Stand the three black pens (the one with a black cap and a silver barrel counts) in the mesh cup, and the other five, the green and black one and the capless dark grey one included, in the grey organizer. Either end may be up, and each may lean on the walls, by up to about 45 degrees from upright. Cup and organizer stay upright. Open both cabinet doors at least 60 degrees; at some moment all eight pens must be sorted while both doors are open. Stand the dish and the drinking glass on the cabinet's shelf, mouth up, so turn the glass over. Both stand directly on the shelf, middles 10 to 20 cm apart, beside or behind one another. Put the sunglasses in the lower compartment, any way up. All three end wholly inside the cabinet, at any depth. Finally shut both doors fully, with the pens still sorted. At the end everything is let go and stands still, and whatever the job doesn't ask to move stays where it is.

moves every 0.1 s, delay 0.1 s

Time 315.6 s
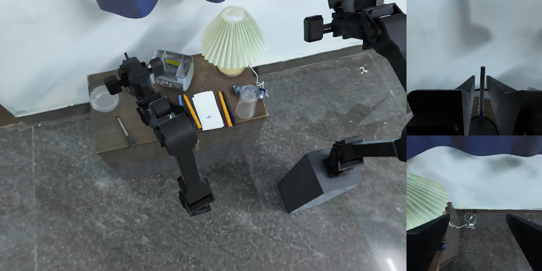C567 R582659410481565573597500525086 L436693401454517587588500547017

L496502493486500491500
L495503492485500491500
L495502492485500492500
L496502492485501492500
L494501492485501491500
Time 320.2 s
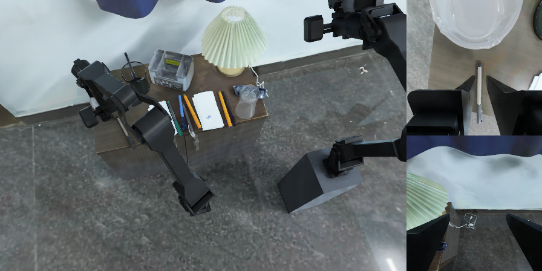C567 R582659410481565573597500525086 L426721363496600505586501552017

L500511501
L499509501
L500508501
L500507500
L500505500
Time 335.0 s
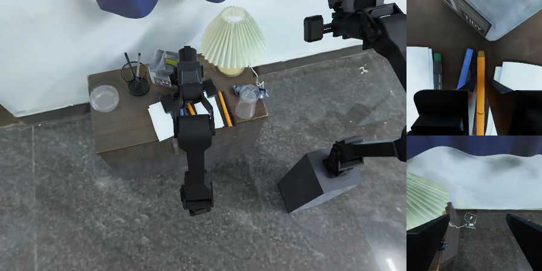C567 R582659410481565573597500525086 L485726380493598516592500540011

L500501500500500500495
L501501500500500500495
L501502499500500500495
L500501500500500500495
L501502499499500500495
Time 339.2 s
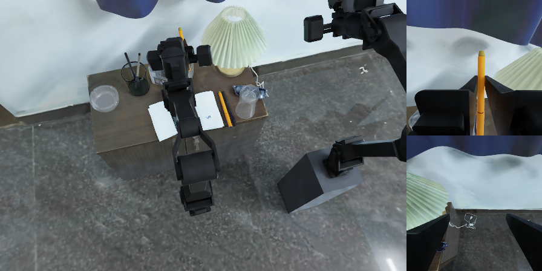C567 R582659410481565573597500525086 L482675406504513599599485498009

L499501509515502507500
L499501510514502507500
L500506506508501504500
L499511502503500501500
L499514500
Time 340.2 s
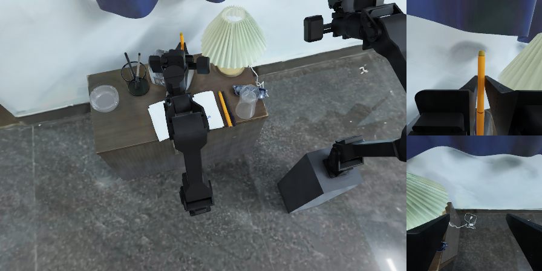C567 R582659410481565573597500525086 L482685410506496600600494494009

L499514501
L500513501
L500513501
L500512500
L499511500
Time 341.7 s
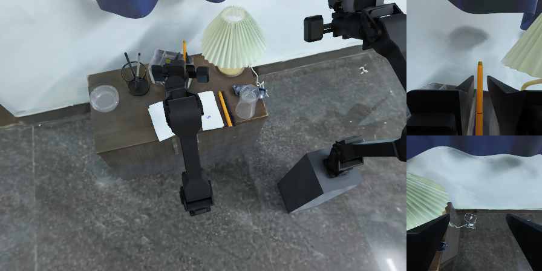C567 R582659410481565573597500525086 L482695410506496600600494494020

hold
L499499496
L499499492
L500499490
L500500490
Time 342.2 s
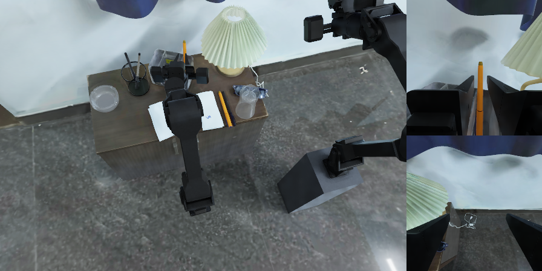C567 R582659410481565573597500525086 L481695408506496600600494494020

L499501490493499499500
L497503489486497498500
L496505489483497498500
L495504489484497498500
L496504489485497498500
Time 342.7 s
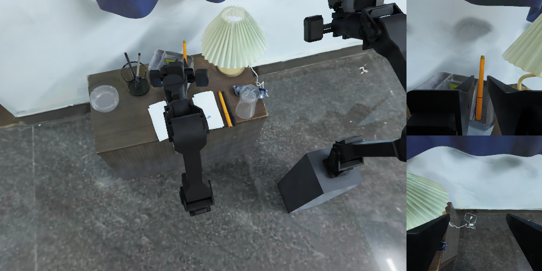C567 R582659410481565573597500525086 L480696403503516599600491499020

L496503490485497498500
L496503490485497499500
L496503490484498499500
L496503490483498498500
L496502491484498498500
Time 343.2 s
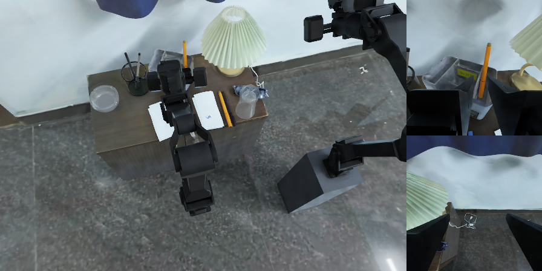C567 R582659410481565573597500525086 L478697398499542591599489506020

L498502494490499499500
L498501494491500499500
L497502493489500499500
L497501494489499499500
L497501494489499499500
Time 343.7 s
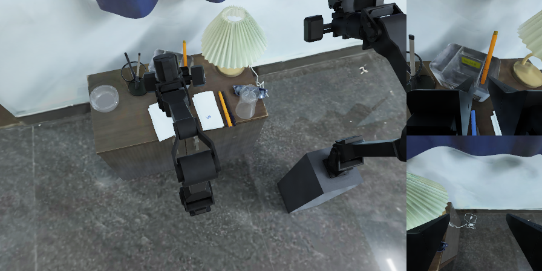C567 R582659410481565573597500525086 L476698395499559581599488510020

L498502494489500499500
L497501494490500499500
L498501495492500498500
L499501497495500499500
L499501497495500499500
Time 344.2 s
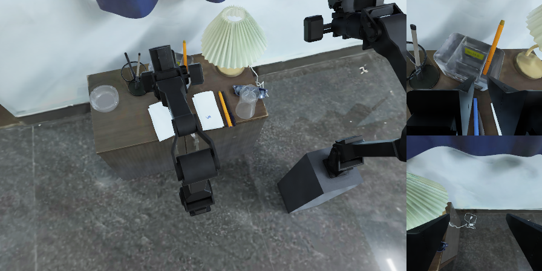C567 R582659410481565573597500525086 L475698393500570571599488512020

L499501496493500499500
L499502496492500499500
L498501496492500499500
L499501497493500499500
L498501495492500499500
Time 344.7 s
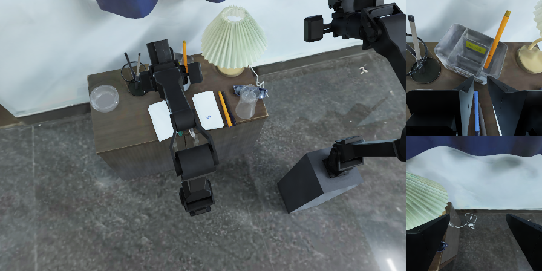C567 R582659410481565573597500525086 L474699391501579562598488514020

L498501496492500498500
L499501495492501498500
L498501495492500498500
L499500497493500499500
L500500498496500499500
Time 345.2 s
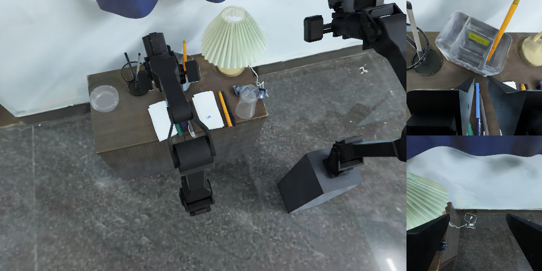C567 R582659410481565573597500525086 L474699389504586552598487515020

hold
hold
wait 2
L505520495490500502500
L514552482471501506500
L516558475465502509500
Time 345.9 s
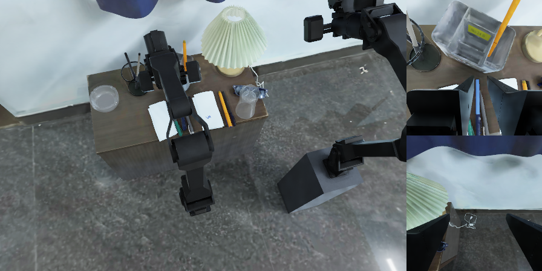C567 R582659410481565573597500525086 L476708387502594535598492515020

L508530485480501506500
L500506497495500502500
L499499501
hold
hold
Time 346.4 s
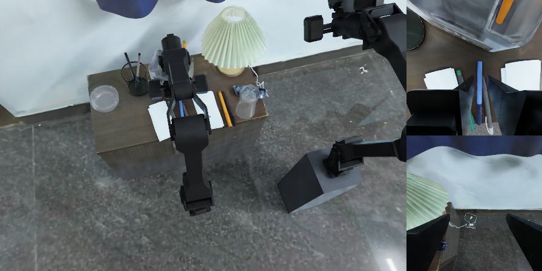C567 R582659410481565573597500525086 L478716382497598517599501515020

hold
hold
L500500500500500500492
L501499500500500500492
hold
L500500500500500500505
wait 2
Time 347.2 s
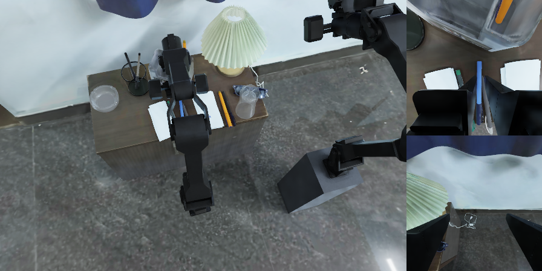C567 R582659410481565573597500525086 L478716382497598517599501515011

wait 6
L499505501
L499510501
L499514501
L499514501
L499513501
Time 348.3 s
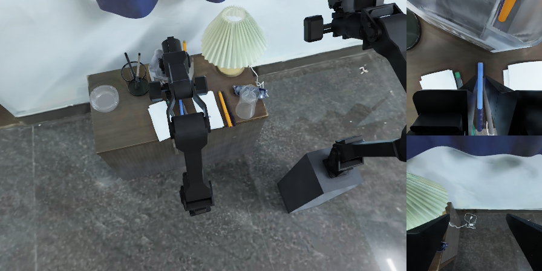C567 R582659410481565573597500525086 L478720383497598517599501515011

L500512501
L500510501
L500508501
L500506501
L500506500
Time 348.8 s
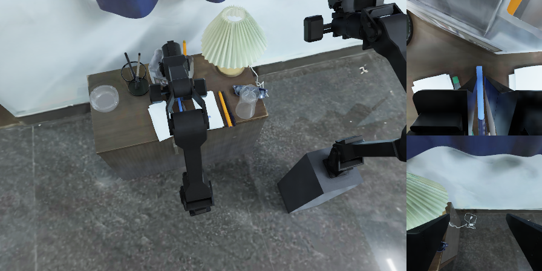C567 R582659410481565573597500525086 L478725384497598517599501515011

L500504500
L500504500
L500503500
hold
L500502499500500500495
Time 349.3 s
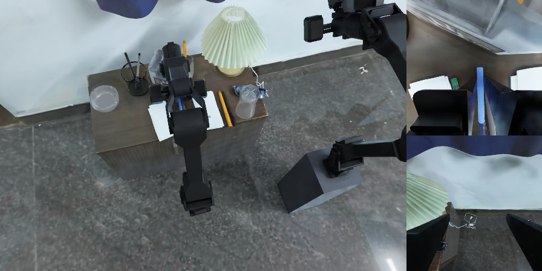C567 R582659410481565573597500525086 L478726384497598517599501515011

L500502499500500500495
L500502499500500500495
L501501500500501499495
L500501500500500499495
L500501500500500500509
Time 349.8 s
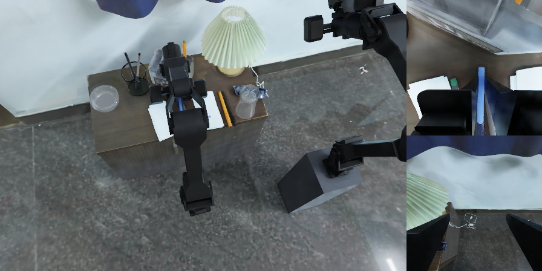C567 R582659410481565573597500525086 L478726384497598518599500515007

L500498500
L500495499
L500491500
L500488500
L497487499503501502500
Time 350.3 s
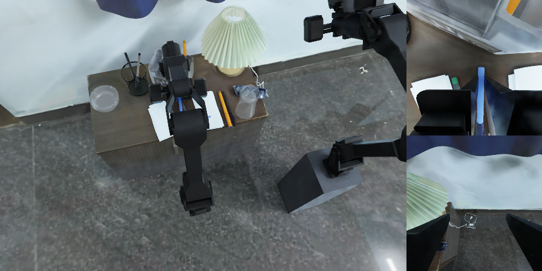C567 R582659410481565573597500525086 L478724384497598518599500515008

L495487497507502504500
L493487497508502506500
L494487497509501506500
L494487497509501506500
L493487497509501506500
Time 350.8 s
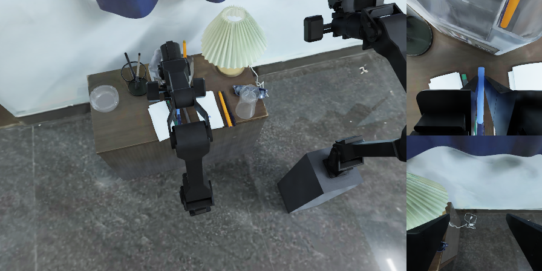C567 R582659410481565573597500525086 L475717382490595531599506513008

L493487497508502506500
L493487498508501506500
L496492498505501504500
L499497499
hold
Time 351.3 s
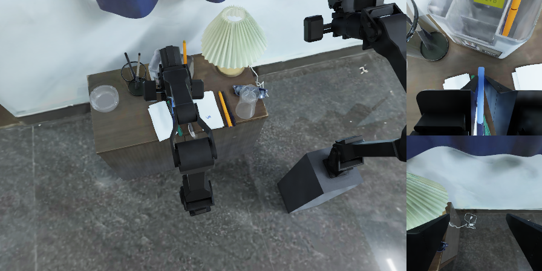C567 R582659410481565573597500525086 L473712381484590541598513512008

hold
hold
L497491512505499500500
L488465542518496499500
L477433571533493499500
L471409580541493500500
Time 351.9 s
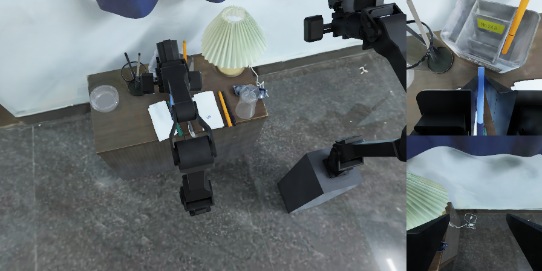C567 R582659410481565573597500525086 L468699396481579559598509519008

L473408566539495500500
L482432540527497500500
L492470516512499500500
L498495503
L500502500
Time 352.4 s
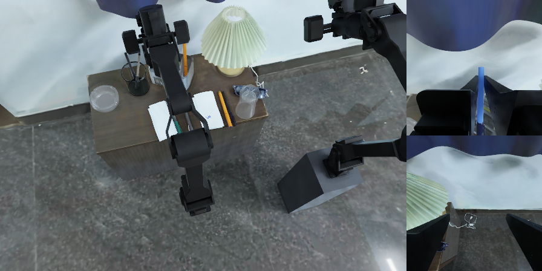C567 R582659410481565573597500525086 L460673415478551583597500526008

hold
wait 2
L498499504506500502500
L497498509512501504500
L497498511515502505500
L498498511515502506500
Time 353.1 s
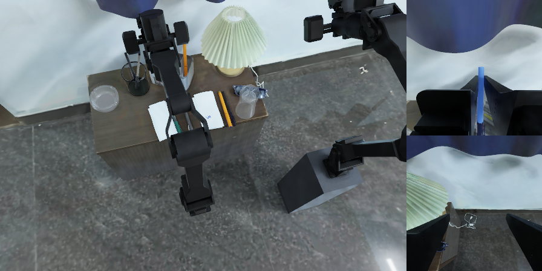C567 R582659410481565573597500525086 L460673418477538589597500525008

L498498510515502506500
L498499510515502505500
L497497510515502506500
L497497510515502506500
L499505506508501504500
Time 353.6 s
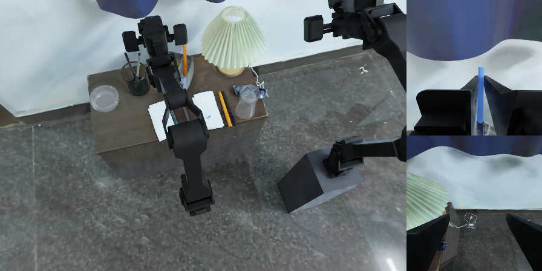C567 R582659410481565573597500525086 L458672423478511597597504522008

L501512503
L501516501
L501515501
L500514500
L501515500
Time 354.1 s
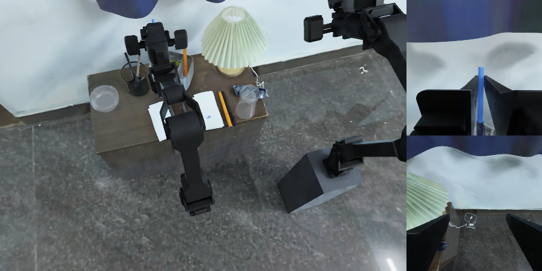C567 R582659410481565573597500525086 L459678423478509597598505522008

L501515500
L501515501
L500515501
L501515501
L500516500
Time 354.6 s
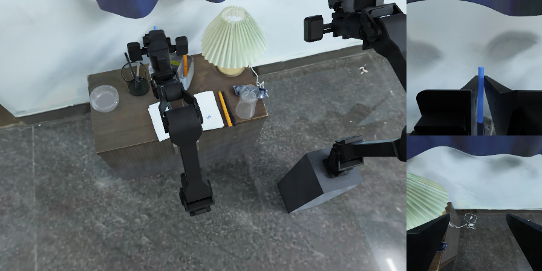C567 R582659410481565573597500525086 L459686423478509597598505522008

L501515500
L501513500
L501512501
L501510501
L501509501
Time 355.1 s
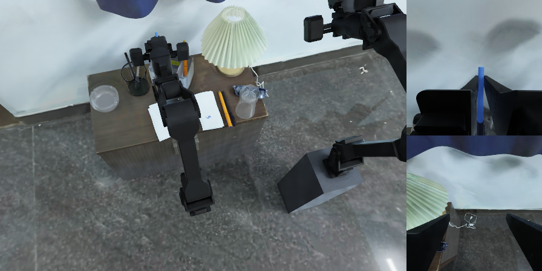C567 R582659410481565573597500525086 L459692424478509597598505522008

L501505500500500499514
L500502500500500499512
L500500500500500500506
L500499500500500500495
L500500500
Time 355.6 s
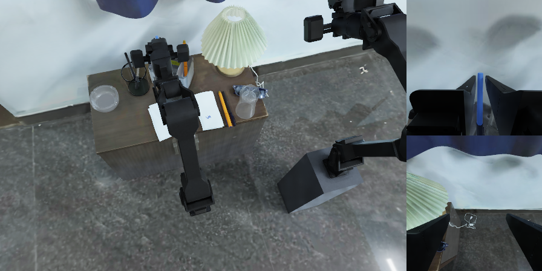C567 R582659410481565573597500525086 L459693424478509597598505522018

hold
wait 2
L501500496
L502498493
L503498491
L503497491
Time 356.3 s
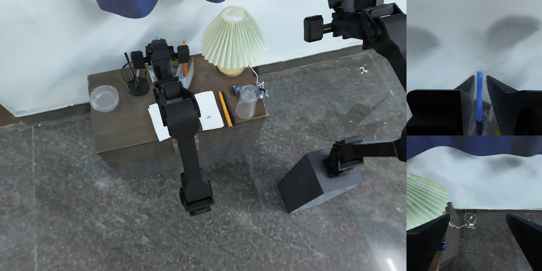C567 R582659410481565573597500525086 L460693422478509597598505522018

L503498490495501497500
L504497488490502494500
L504496488487502493500
L504497488487502493500
L504498488487501493500
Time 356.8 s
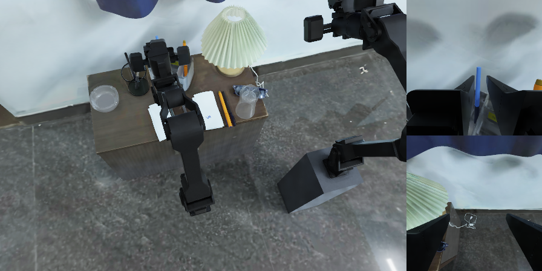C567 R582659410481565573597500525086 L461691416481524595598500520018

L504498487486501493500
L503497487486501494500
L502496488487501495500
L502499492492500497500
L502499493493500497500
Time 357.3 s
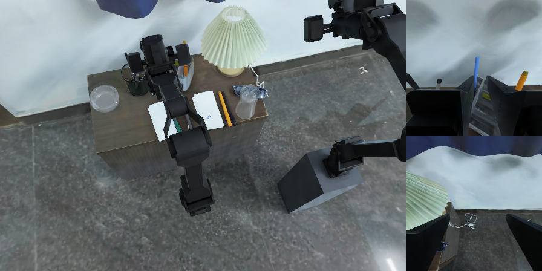C567 R582659410481565573597500525086 L462690410486548587598494519018

L502498492492500496500
L501497492491501497500
L501498492492500497500
L501499492493500498500
L501498493493500498500
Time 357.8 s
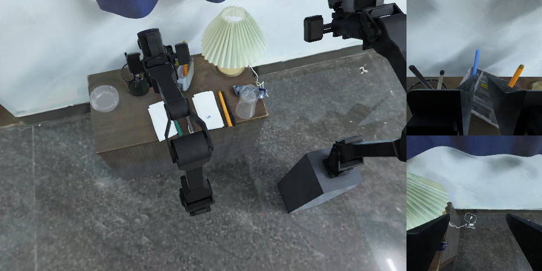C567 R582659410481565573597500525086 L463689406489560579598492520018

L501499494494501498500
L500499495494500499500
L500499495495500499500
L501499495495500499500
L501500495495500499500
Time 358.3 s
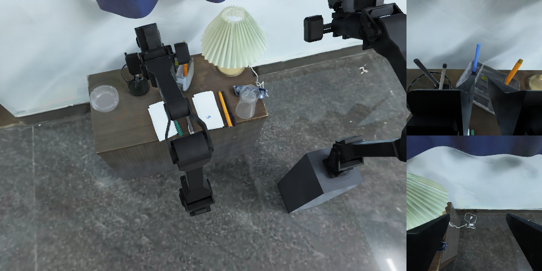C567 R582659410481565573597500525086 L463689404490567573597491521018

L500498496496501499500
L500499496496501499500
L500500496496500499500
L500500496495500500500
L500499495495500500500
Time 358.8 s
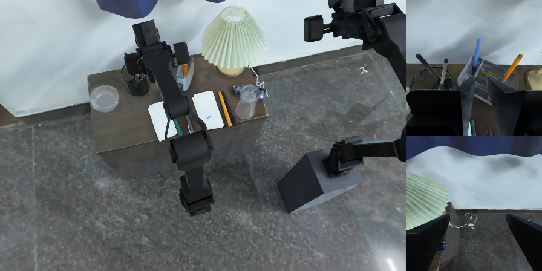C567 R582659410481565573597500525086 L463688402492573568597491521018

L500499495495501499500
L499499496496500499500
L500499496496500500500
L500499497
hold
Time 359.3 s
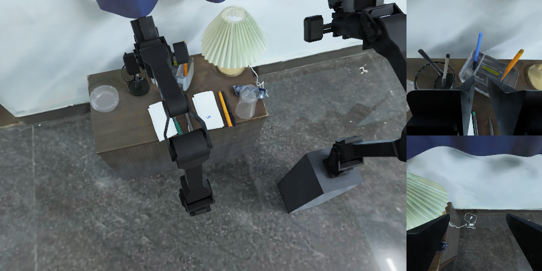C567 R582659410481565573597500525086 L463688399492578562597493522018

hold
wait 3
L515522488491499497500
L546566454471496492500
L566593418455493493500
L551574419460494498500
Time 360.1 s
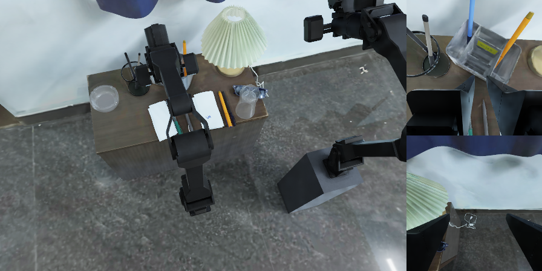C567 R582659410481565573597500525086 L478709383496594533596494527018

L522532458481498500500
L504505491496500500500
hold
hold
hold
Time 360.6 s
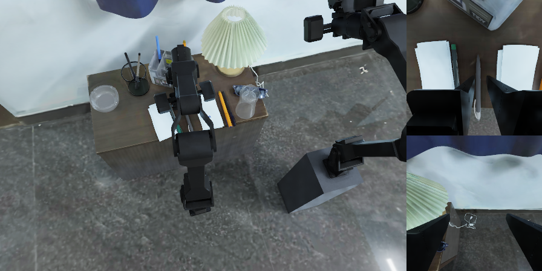C567 R582659410481565573597500525086 L483716373495598517595500530018

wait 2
L499505502
L499509505
L499507503
L499507503
L499509504
L499509503
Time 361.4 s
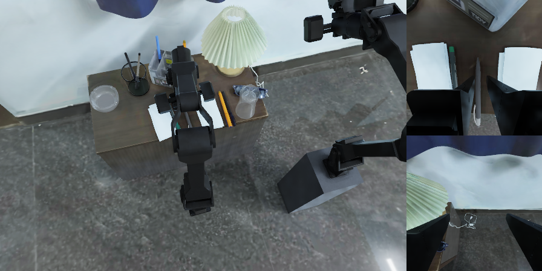C567 R582659410481565573597500525086 L483720375495598517595500530018

L499508502
L499508501
L499507501
L500507501
L500507501
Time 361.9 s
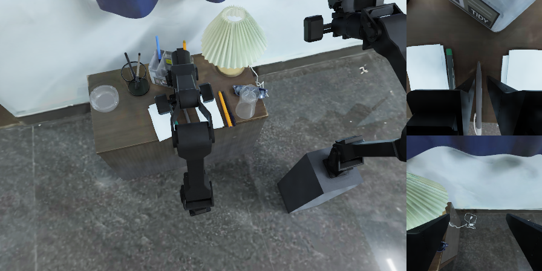C567 R582659410481565573597500525086 L483723376495598517595500530018

L500505501
L499505500
L499504500
L500504501
L500504500
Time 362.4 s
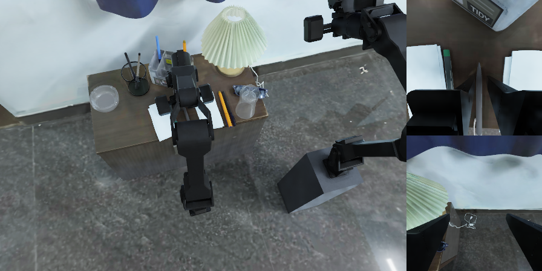C567 R582659410481565573597500525086 L482726376495598517595500530018

L500503501
hold
L500501499500501500495
L500501499500501500495
L500502499499500500495
L500502499499500500495
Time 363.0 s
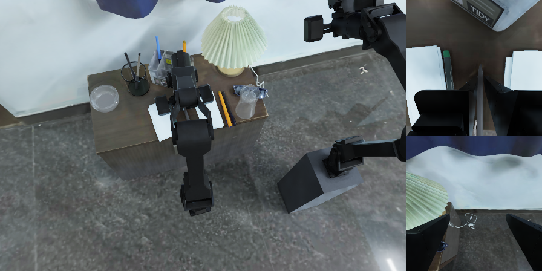C567 R582659410481565573597500525086 L482726376495598517596500529011

L500501500500500500495
L500501500500500500495
L500501499500500500495
L500501499500500500495
L500501499499500500509
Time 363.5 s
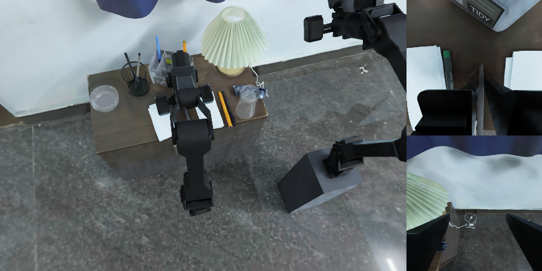C567 R582659410481565573597500525086 L482726376494598517596500529007

L500499499
L500495500
L500491500
L500487500
L500490501
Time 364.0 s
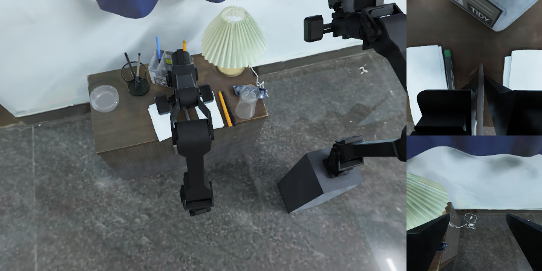C567 R582659410481565573597500525086 L482723376495599516596501529007

L500496500
hold
hold
L484477519511495505500
L448420551534482515500
L418364562552470522500
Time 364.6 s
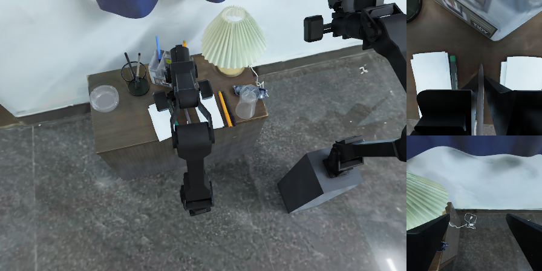C567 R582659410481565573597500525086 L475711384485593532593502538007

L445403536535479514500
L466433512522486508500
L487471503509495503500
L492482502505497502500
hold
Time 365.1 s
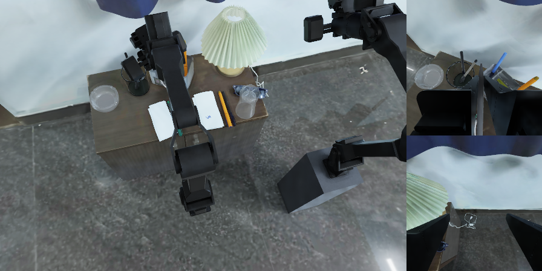C567 R582659410481565573597500525086 L456678395460570559581496559007

hold
hold
hold
L502497504506502504500
L504494508511504508500
L506494511514505510500
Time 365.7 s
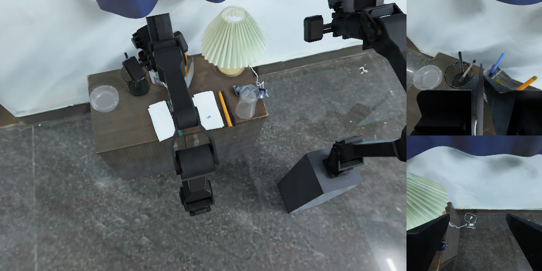C567 R582659410481565573597500525086 L458678397459564565582496556007

L505492512515504510500
L505493512515504510500
L505493511514503510500
L505493511514502509500
L505494511515502509500
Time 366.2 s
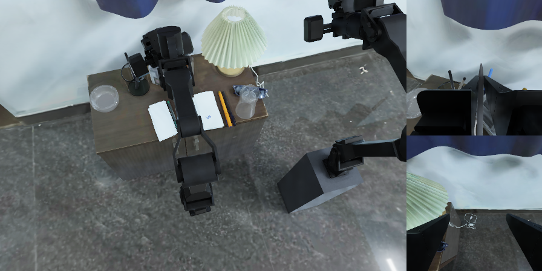C567 R582659410481565573597500525086 L460674402455540580586497551007

L505495512515502509500
L505495512515501508500
L505496511515501507500
L505496511515500507500
L504497512515499507500
